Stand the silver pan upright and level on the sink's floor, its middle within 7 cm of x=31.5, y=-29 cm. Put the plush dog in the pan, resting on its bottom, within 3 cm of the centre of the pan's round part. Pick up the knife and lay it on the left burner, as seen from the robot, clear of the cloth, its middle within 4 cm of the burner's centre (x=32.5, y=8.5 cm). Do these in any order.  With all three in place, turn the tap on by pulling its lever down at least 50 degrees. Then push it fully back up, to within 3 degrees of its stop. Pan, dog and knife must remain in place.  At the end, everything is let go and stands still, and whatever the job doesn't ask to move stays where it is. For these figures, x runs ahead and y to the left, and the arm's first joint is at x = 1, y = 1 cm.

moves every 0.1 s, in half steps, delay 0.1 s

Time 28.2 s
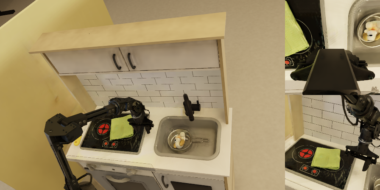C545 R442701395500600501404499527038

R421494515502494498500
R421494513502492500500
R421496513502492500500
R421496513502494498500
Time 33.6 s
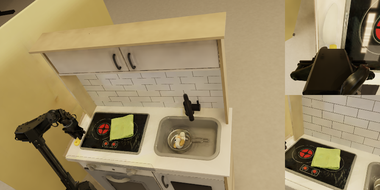C545 R367710406500600502402500518020

R517462509
R511472508
R507486507
R505492507
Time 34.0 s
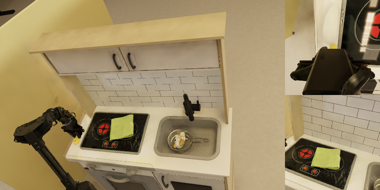C545 R368706405500600501401500517020

R503492505
R503492505
R504494503
R503494505
R502496502
hold
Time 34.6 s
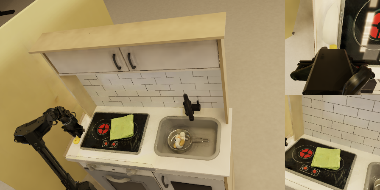C545 R369706405500600501401500517020

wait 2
R524498503
R550496503
R566496506
R568496504
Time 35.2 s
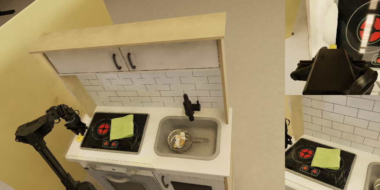C545 R374705407500600503401499516020

R566498502
R559500499
R544500500
R533506499
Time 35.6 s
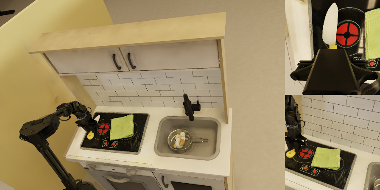C545 R386704407500600503401500517020

R528510500
R527510498
R521510497
R512514500
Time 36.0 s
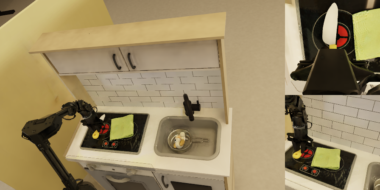C545 R392704407500600502401500517020

R506518501
R502522498
R503524496
R503520496
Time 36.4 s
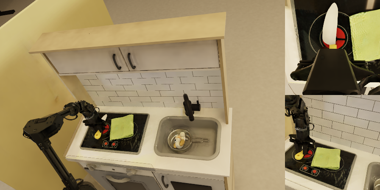C545 R393706407500600503401500517020

R502516498498500500514
R500510498498500500514
R500508498498500500510
R500506500
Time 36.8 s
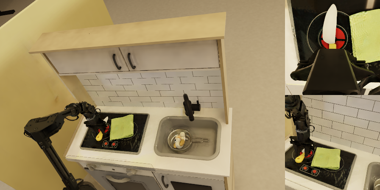C545 R393708407500600502401500517032

R500508498
R500506498
hold
hold
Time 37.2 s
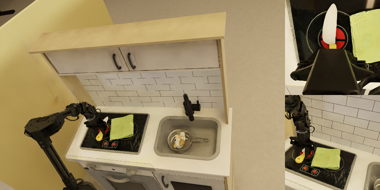C545 R393708407500600502402500517033

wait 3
R506468499502502500500
R514436498502506502500
R537432495505512505500
R555444496511516506500
R566460491509520507500
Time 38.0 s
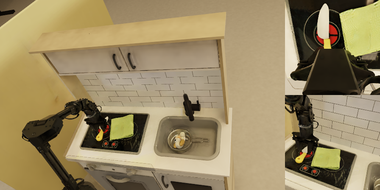C545 R398701406499600503402498521033

R570468490509522509500
R572472488509522507500
R572472488511522508500
R570472490511522510500
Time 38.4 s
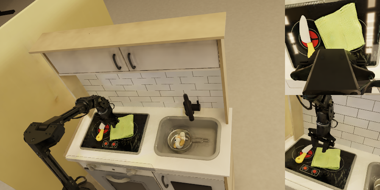C545 R412696404495599510406492534033

R570472488509524509500
R571474486509522507500
R572470490511522508500
R572470490511522508500
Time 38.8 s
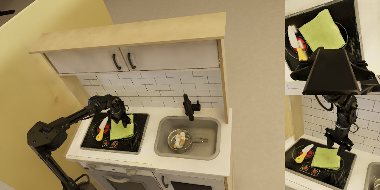C545 R425693401491598516413484546033

R574472491511522508500
R574472491509522507500
R572476490509520509500
R572478490509520509500
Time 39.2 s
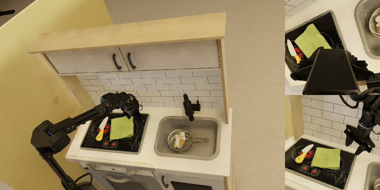C545 R439687399489596525421477557033

R572478488509522509500
R572476488509520509500
R570478488509520509500
R570478490509520507500
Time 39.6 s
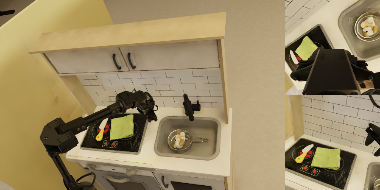C545 R453684397488594532431469565033

R572478490509520507500
R572476490511520510500
R572478490511520510500
R572480490509520509500
